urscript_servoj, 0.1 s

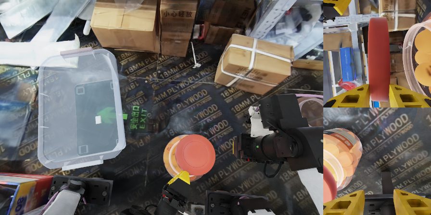R joints 9 71 60 -79 0 10, 183 -240 321, 1 0 -100, -1 -100 0, 30. L joints -102 108 30 55 -76 71, 92 -72 277, 90 -42 -10, -7 8 -99, 20. Camera 142 0 844, 26 3 -96, 10 -100 0
servoj([0.1643, 1.2370, 1.0518, -1.3812, -0.0004, 0.1738]) # right
rq_move(175) # right
servoj([-1.7782, 1.8821, 0.5264, 0.9545, -1.3262, 1.2307]) # left
rq_move(202) # left

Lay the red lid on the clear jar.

rq_move(173) # right
servoj([-1.7985, 1.8392, 0.4987, 0.8421, -1.3196, 1.0861]) # left
rq_move(255) # left
